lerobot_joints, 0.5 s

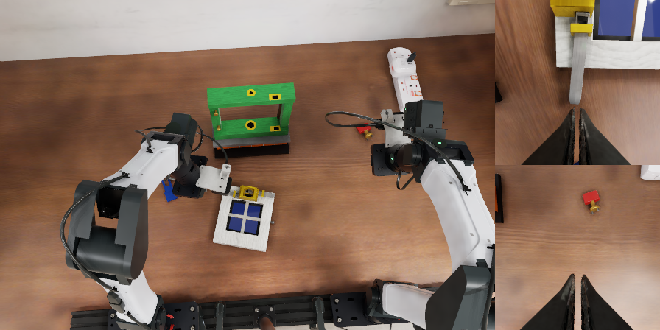R joints -9 82 59 -47 -3 -9, 316 -287 142, 35 1 -93, 1 -100 0, 5. L joints -14 111 66 -46 13 91, 309 136 30, -5 -24 -97, -97 24 0, 4. Camera 27 34 909, 36 -2 -93, -6 -100 -1
{"right_j1.pos": -9.2, "right_j2.pos": 81.6, "right_j3.pos": 58.7, "right_j4.pos": -46.7, "right_j5.pos": -3.4, "right_j6.pos": -8.5, "right_grip.pos": 6, "left_j1.pos": -13.9, "left_j2.pos": 110.6, "left_j3.pos": 66.0, "left_j4.pos": -46.0, "left_j5.pos": 13.5, "left_j6.pos": 90.7, "left_grip.pos": 4}

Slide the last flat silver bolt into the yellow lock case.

{"right_j1.pos": -9.2, "right_j2.pos": 81.6, "right_j3.pos": 58.7, "right_j4.pos": -46.7, "right_j5.pos": -3.3, "right_j6.pos": -8.5, "right_grip.pos": 5, "left_j1.pos": -17.8, "left_j2.pos": 109.9, "left_j3.pos": 65.6, "left_j4.pos": -45.4, "left_j5.pos": 13.5, "left_j6.pos": 86.6, "left_grip.pos": 3}
